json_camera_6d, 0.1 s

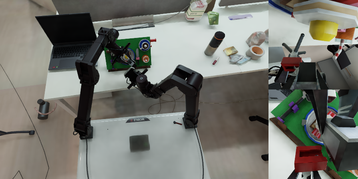R -9 -111 967, -42 -62 67, 70 -69 -19, 14. L -32 -177 941, 66 51 55, 65 -76 -8, 26. Camera 886, -2 -46 -89
{"right": {"position": [-0.009, -0.111, 0.967], "rotation": [-0.578, -0.386, -0.719, 0.701, -0.686, -0.194], "gripper": 0.014}, "left": {"position": [-0.032, -0.177, 0.941], "rotation": [-0.378, -0.409, 0.831, 0.645, -0.760, -0.081], "gripper": 0.026}}

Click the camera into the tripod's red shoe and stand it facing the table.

{"right": {"position": [-0.006, -0.115, 0.965], "rotation": [-0.578, -0.387, -0.718, 0.704, -0.682, -0.199], "gripper": 0.000}, "left": {"position": [-0.032, -0.177, 0.941], "rotation": [-0.378, -0.408, 0.831, 0.645, -0.760, -0.080], "gripper": 0.000}}
